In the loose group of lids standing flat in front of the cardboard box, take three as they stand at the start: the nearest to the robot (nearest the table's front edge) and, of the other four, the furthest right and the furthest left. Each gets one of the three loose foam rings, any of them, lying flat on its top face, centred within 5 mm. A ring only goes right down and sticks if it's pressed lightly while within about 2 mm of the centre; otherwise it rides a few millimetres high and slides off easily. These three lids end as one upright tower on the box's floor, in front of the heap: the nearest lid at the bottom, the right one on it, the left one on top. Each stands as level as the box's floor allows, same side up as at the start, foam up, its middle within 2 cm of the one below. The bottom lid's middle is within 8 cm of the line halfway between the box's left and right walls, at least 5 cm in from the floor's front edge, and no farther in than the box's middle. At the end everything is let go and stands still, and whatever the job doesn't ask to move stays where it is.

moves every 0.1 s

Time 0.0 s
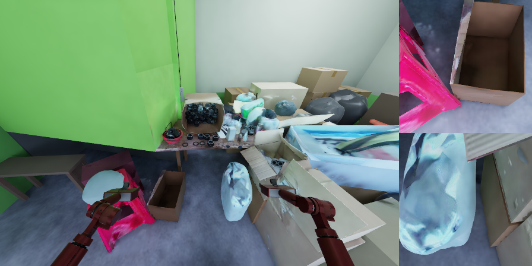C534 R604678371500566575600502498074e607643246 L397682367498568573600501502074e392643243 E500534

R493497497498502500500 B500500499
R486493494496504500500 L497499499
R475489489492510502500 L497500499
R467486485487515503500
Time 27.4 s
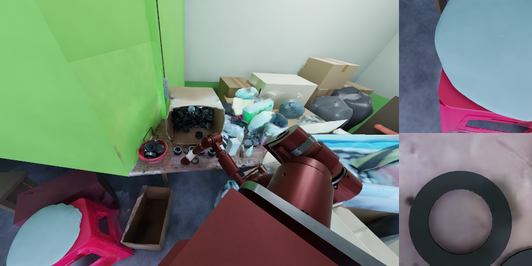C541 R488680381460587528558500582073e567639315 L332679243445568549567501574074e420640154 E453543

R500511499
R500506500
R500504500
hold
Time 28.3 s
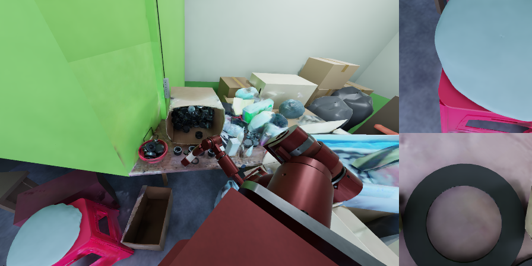C541 R488682382460587528558500582057e567639314 L332679243445568549567501574074e420640154 E453543

R500500500500500500494
hold
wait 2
R500491500500500500506
R500481500
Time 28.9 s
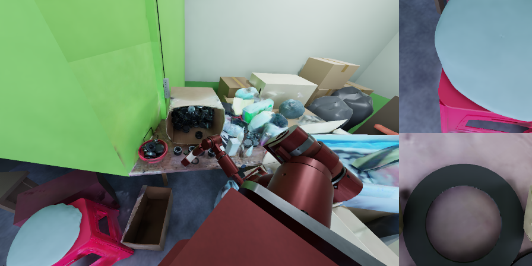C541 R488681381460588527557500582056e567639315 L332679243445568549567501574074e420640154 E453543

R501466501
R502455501
R513460507500502500500
R524468511500504500500
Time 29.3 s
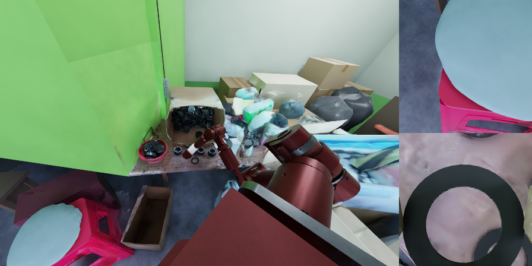C541 R492664382461588528559500581056e566637321 L332679243445568549567501574074e420640154 E453543

R539481517500505500500
R550492522500506500500
R555497523500506499500
R556498523500506499500
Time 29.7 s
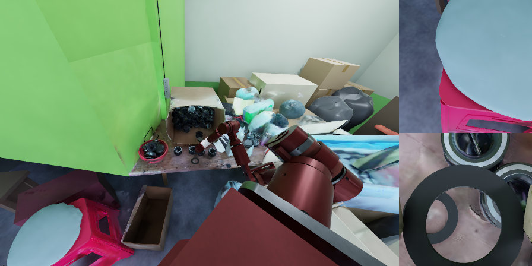C541 R513660392464588531566500575056e577635324 L332679243445568549567501574074e420640154 E454543

R553498522500505500500
R549498521500503500500
R538504516
R528510511
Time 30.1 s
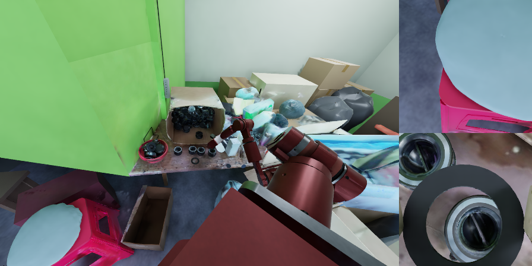C541 R531661400465588533569500573056e589633325 L332679243445568549567501574074e420640154 E454543

R515512505
R505511502
R501506500
hold
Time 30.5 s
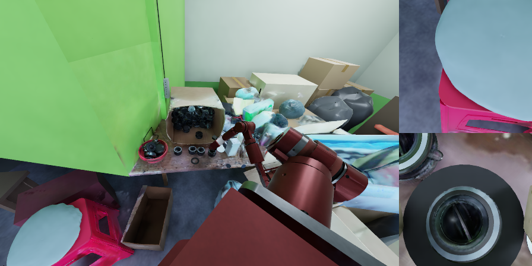C541 R534664401465588533569500572056e591633323 L332679243445568549567501574074e420640154 E454543

hold
hold
R500507500
R500515499
R500514498
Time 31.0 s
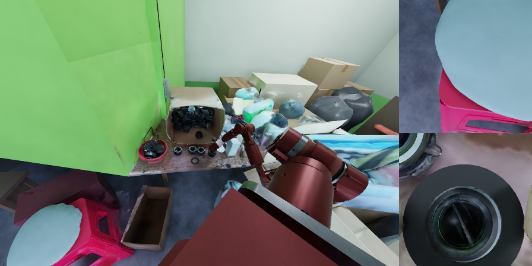C541 R534668401465588533569500573056e591634321 L332679243445568549567501574074e420640154 E454543

R500511498
R501507499
R500504500
R500502500
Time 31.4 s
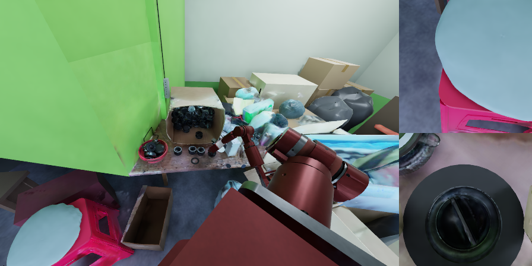C541 R534670401465588533569500572056e591634319 L332679243445568549567501574074e420640154 E454543

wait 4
R500501500
hold
R500502500
R500503500
R500502500
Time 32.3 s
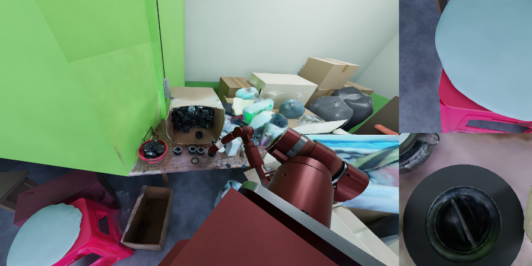C541 R534671401465588533569500573056e591634319 L332679243445568549567501574074e420640154 E454543

R500502500
R500503500
R500503500
R500503500
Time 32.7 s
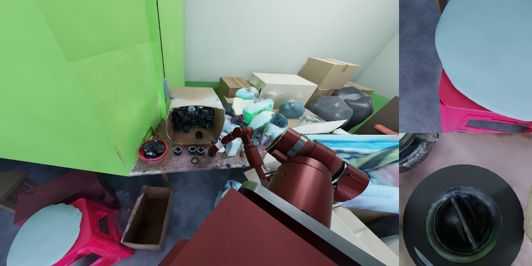C541 R534672401465588533569500573056e591635319 L332679243445568549567501574074e420640154 E454543

R500503500
R500502500
R500500500
hold
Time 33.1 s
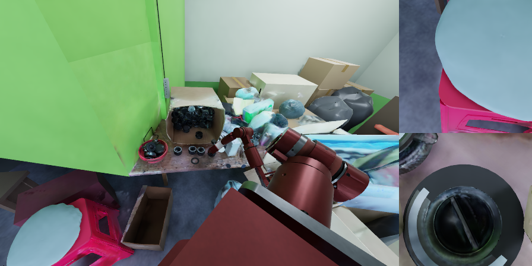C541 R534673401465587533569500572056e591635319 L332679243445568549567501574074e420640154 E454543

hold
hold
R500499500500500500518
R500498500500500500518
R500503501504500504500
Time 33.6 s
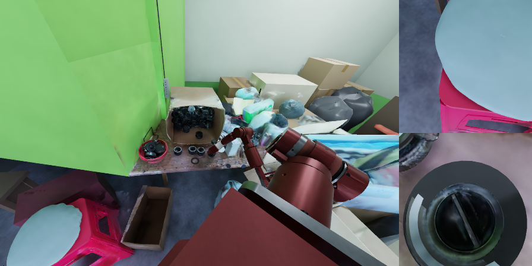C541 R533673401464587534569500573073e592635317 L332679243445568549567501574074e420640154 E454543

R499508501508500508500
R500511499510501511500
R500511499512501512500
R500509499508500509500
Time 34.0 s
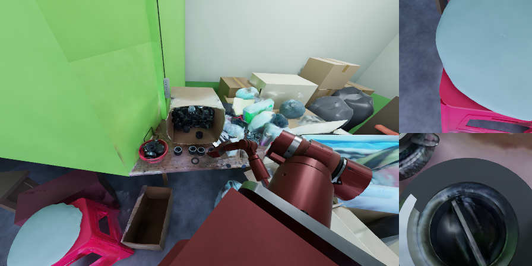C541 R533677401451574546569500573073e595637303 L332679243445568549567501574074e420640154 E454543

R501507499504500506500
R501503500502501503500
hold
hold
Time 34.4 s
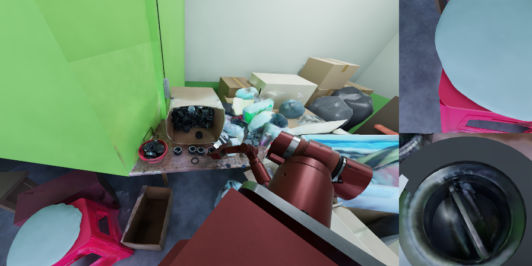C541 R533679401449571548569501572073e596637300 L332679243445568549567501574074e420640154 E454543

hold
hold
R500500500500500500477
R500500500500500500477
R500500500500500500492
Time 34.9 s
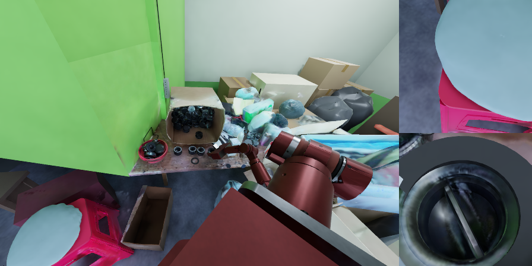C541 R533679401449571548569501572060e596637300 L332679243445568549567501574074e420640154 E454543

R500500500500500500492
R500500500500500500491
R500489500
R500477500
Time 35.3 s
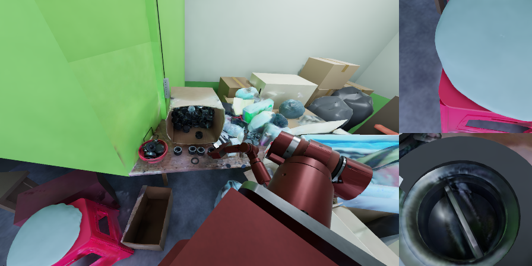C541 R533676401449571548569501572060e596637301 L332679243445568549567501574074e420640154 E454543

R499465503
R498456506500501499490
R489467522499506499490
R481482537498509498490
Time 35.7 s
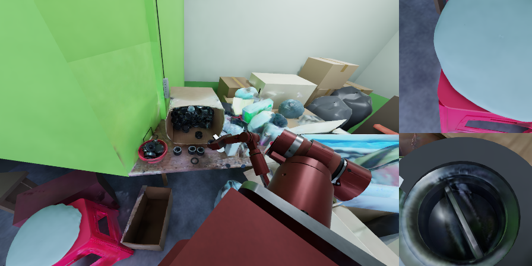C541 R530661407453572550574501568060e591636312 L332679243445568549567501574074e420640154 E453543

R473490549496513498490
R469494557495517498490
R467494557496515498490
R468494556497512498490
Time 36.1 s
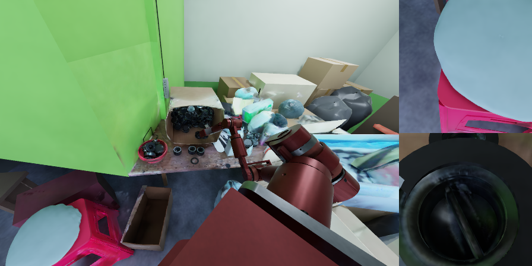C541 R517660431468578554587502549060e569632331 L332679243445568549567501574074e420640154 E453543

R474500545498507499490
R479505535
R488509520
R495510507
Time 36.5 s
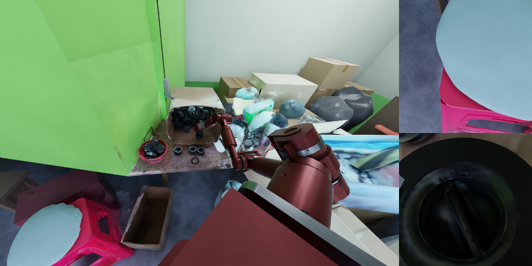C541 R510662443470578554589503545060e559626341 L332679243445568549567501574074e420640154 E453543

R499505502
hold
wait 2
R501501499
R502501499
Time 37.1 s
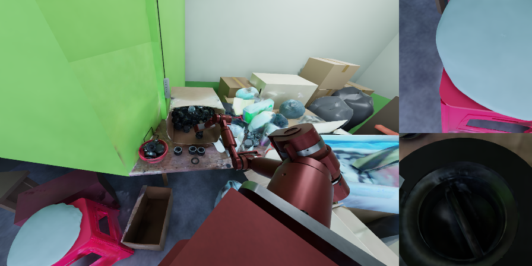C541 R510664443470579554589503545060e559626341 L332679243445568549567501574074e420640154 E453543

R502501499
R502502499
R501503499
R500502500
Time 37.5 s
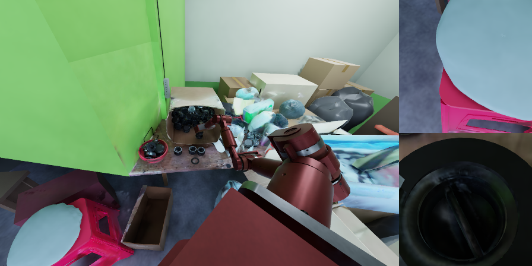C541 R510665443470579554589503545060e559626340 L332679243445568549567501574074e420640154 E453543

R500502500
R500502500
R500502500
R501502500
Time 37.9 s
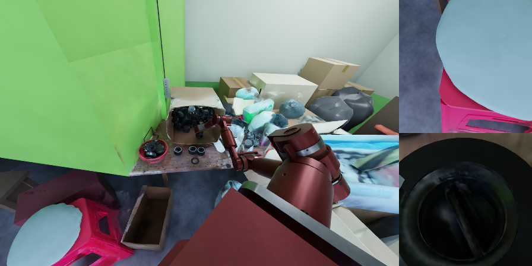C541 R510665443470578554589503545060e559627340 L332679243445568549567501574074e420640154 E453543

R501503500
R500502500
hold
R500500500
R500499500
hold
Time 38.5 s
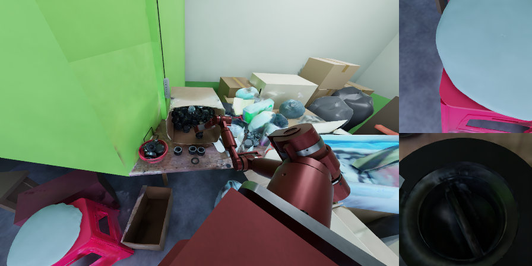C541 R510665444470578555589503545060e559627340 L332679243445568549567501574074e420640154 E453543

R500499500500500500515
R500499500500500500515
R504498492
R509498484
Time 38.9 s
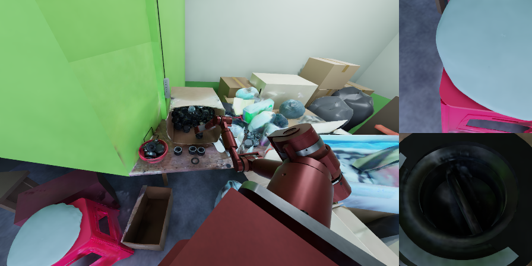C541 R511665441470579554589502545073e561628338 L332679243445568549567501574074e420640154 E453543

R516497470
R520496459
R509499452498504499500
R496500447496507498500
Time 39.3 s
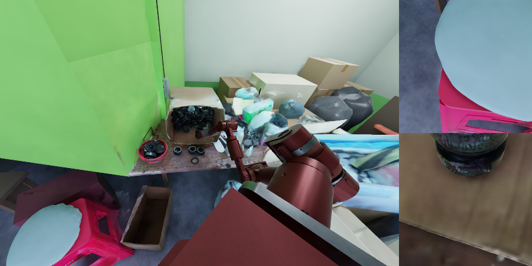C541 R516664423473580554591503541073e566635326 L332679243445568549567501574074e420640154 E453543

R486502444494509497500
R482503444493511496500
R480501444494510496500
R480501445495509497500
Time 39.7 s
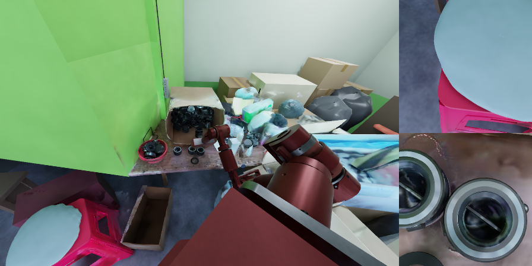C541 R509665398486586549597501526073e558638313 L332679243445568549567501574074e420640154 E453543

R483506455496506498500
R487511464497504499500
R493520478
R496528490
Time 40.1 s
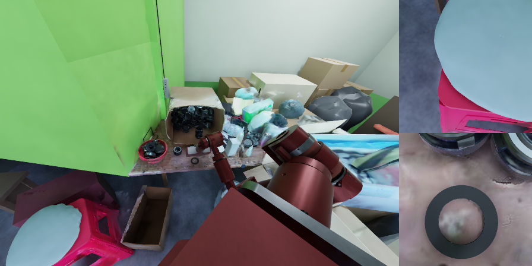C541 R505671385489588547598501521073e555640304 L332679243445568549567501574074e420640154 E453543

R499521497
R500512499
R500505500
hold
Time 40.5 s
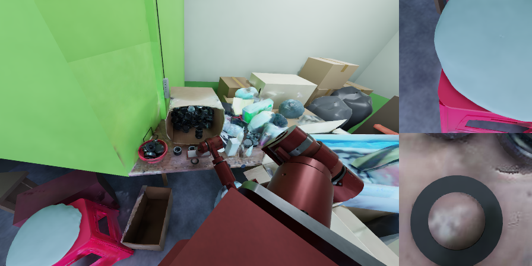C541 R505676385490588547598500521073e557640301 L332679243445568549567501574074e420640154 E453543

hold
hold
R498506500
R496513499
R497513499
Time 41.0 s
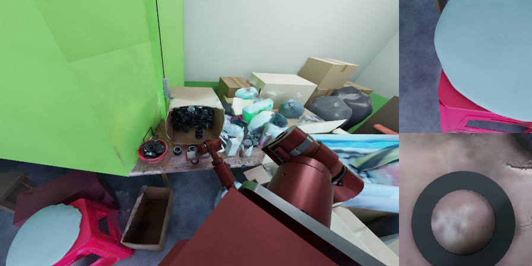C541 R504680385490588547598501521073e557641300 L332679243445568549567501574074e420640154 E453543

R499510499
R500507499
R500504500
hold
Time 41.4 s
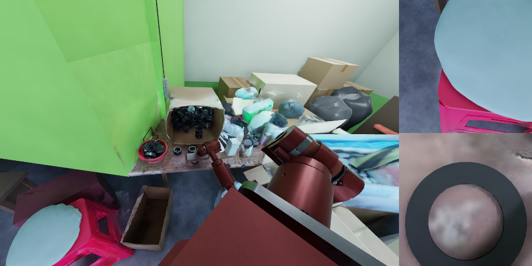C541 R504682384490588547598500521073e557641300 L332679243445568549567501574074e420640154 E453543

hold
hold
hold
R500500500500500500478
R500500500500500500478
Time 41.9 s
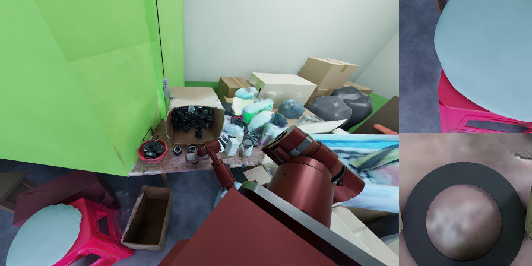C541 R504682385490588547598500521057e557641300 L332679243445568549567501574074e420640154 E453543

R500500500500500500494
R500500500500500500495
R500500500500500500495
R500500500500500500495
R500488500500500500505
R500477500
R496461502500497500500
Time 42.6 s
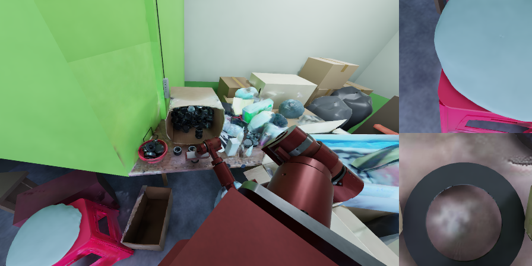C541 R503676384490588547598500522057e555640302 L332679243445568549567501574074e420640154 E453543

R494449503500495500500
R477459512501493500500
R461473520501491500500
R450484525500491500500
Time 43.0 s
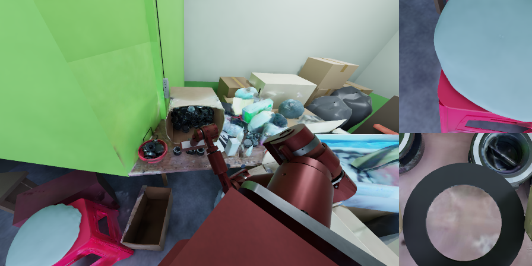C541 R491661390485588546595500533057e545636313 L332679243445568549567501574074e420640154 E453543

R444493529500491500500
R453499524500494501500
R464505518
R480509510
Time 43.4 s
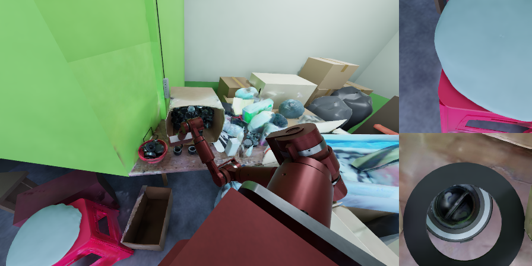C541 R473662399481588544592500539057e534629321 L332679243445568548567501574074e420640154 E453543

R494511503
R499507500
hold
hold
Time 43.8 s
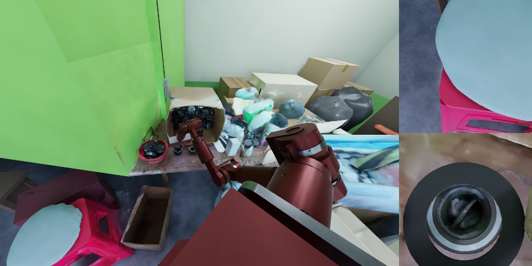C541 R473664399481588544592500539057e534629321 L332679243445568549567501574074e420640154 E453543

hold
R500508501
R499515503
R499515502
R499511501
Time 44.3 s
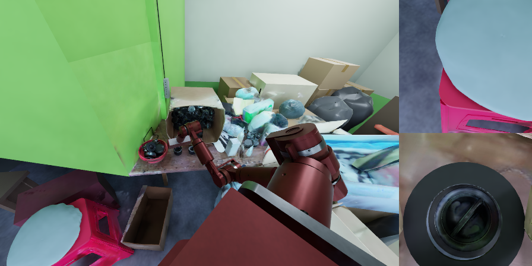C541 R472669400481588544592500539057e534629321 L332679243445568549567501574074e420640154 E453543

R500507501
R500504500
R500502500
hold
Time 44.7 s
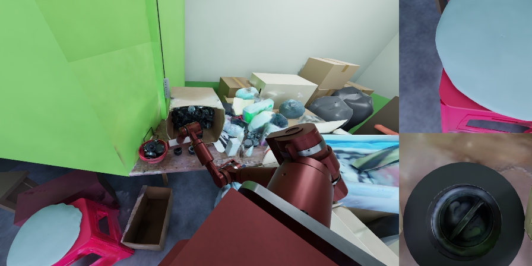C541 R472671400481588544592500539057e535629320 L332679243445568549567501574074e420640154 E453543

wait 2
R501501500
R502502500
R501502501
R500502500
R500502500
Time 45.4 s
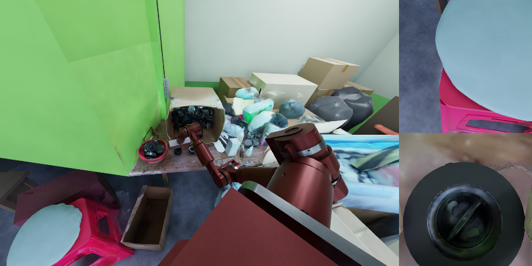C541 R472672400481588544592500539057e535630320 L332679243445568549567501574074e420640154 E453543

R500502500
R500503500
R501502500
R500502500
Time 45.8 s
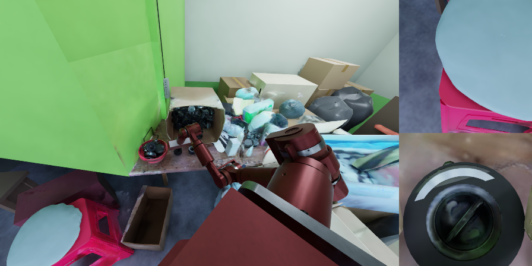C541 R472672400481588544592500539057e535630320 L332679243445568549567501574074e420640154 E453543

R500503500
R501502500
R500500500
hold
R501499500
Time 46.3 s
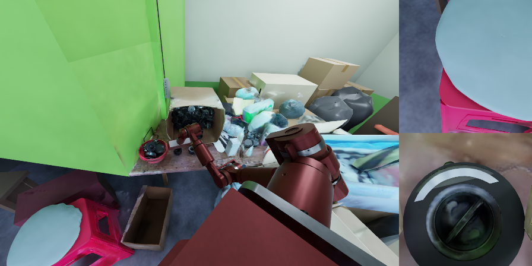C541 R472673400480587545592501539057e535630320 L332679243445568549567501574074e420640154 E453543

hold
hold
hold
R500498500500500500517
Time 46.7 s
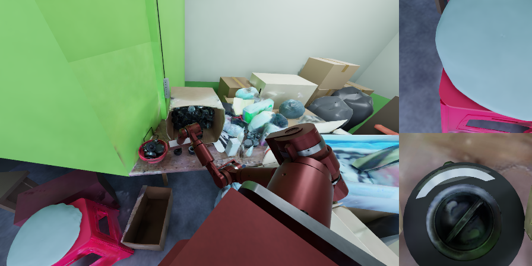C541 R472673400481588544592501539063e536630320 L332679243445568549567501574074e420640154 E453543

R500497500500500500517
R500503501505500502500
R500509501510500504500
R500512500514499505500
